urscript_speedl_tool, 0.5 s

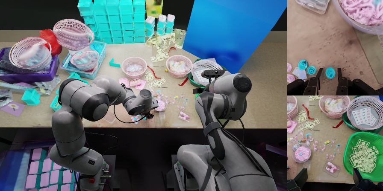R 338 766 489, -3 89 46, 100 2 3, 88. L 7 1133 494, -1 100 0, 89 1 -45, 31. Camera 1146, 0 85 52, 100 0 0

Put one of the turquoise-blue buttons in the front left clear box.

speedl(in_tool([0.000, 0.000, 0.000, 0.00, 0.00, 0.00]), a=5) # right
rq_move(0) # right
speedl(in_tool([0.000, 0.001, -0.002, 0.00, -0.01, 0.00]), a=5) # left
rq_move(241) # left
